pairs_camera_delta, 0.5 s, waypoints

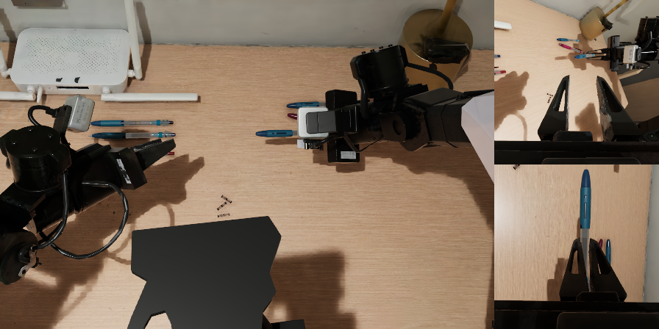R 91 -49 871, -64 6 77, -3 -100 5, 8. L -115 -25 748, 71 -42 56, 62 0 -78, 30. Camera 851, 3 -44 -90

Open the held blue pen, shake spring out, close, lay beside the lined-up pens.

R: position x=-11 y=-31 z=-41 rotation rx=+17.7 ry=-8.8 rz=-6.5 grip=-8 | L: position x=+64 y=-13 z=+30 rotation rx=+2.2 ry=+5.7 rz=+3.4 grip=+1
